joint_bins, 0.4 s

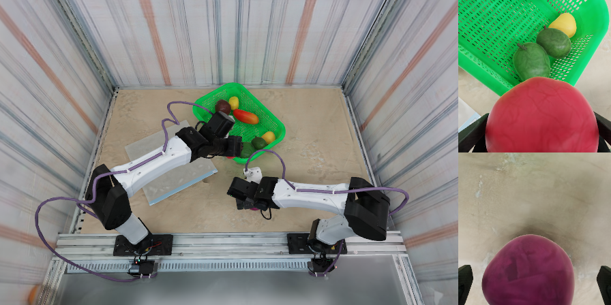R joints 67 82 47 -45 22 55, 162 -91 64, 41 0 -91, 16 -98 8, 96. L joints -47 93 78 -39 -2 -36, 298 -7 185, 43 -41 -80, -25 -91 33, 72. Camera -165 3 956, 49 0 -87, -1 -100 0

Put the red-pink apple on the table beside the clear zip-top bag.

132 120 144 105 132 124 255 118 94 98 123 119 117 182
